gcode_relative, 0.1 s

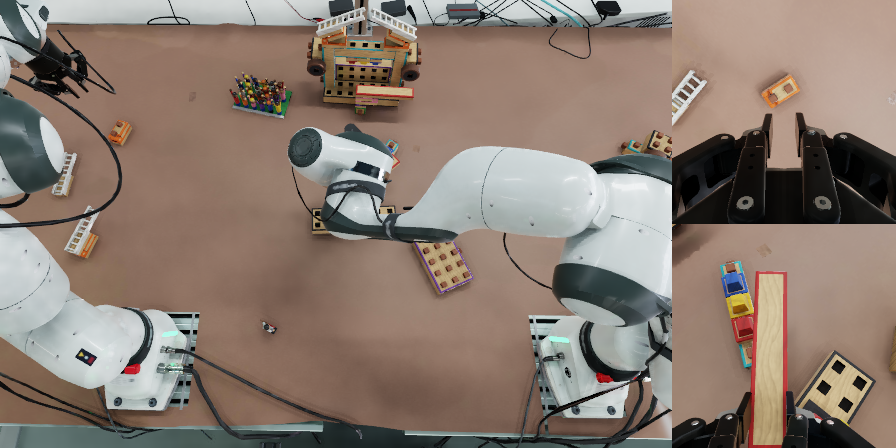R 370 11 115, 23 -31 -92, -76 -65 3, 31. L 583 708 210, 8 1 -100, 64 -77 5, 23. Camera -49 58 1044, 33 1 -95, 1 -100 -1

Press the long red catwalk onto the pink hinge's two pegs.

T1 G91 G1 X0.0 Y0.0 Z0.0 A1.3 B-0.8 C-0.1 S0.0
T2 G91 G1 X0.0 Y0.0 Z0.0 A0.0 B0.0 C0.0 S22.7
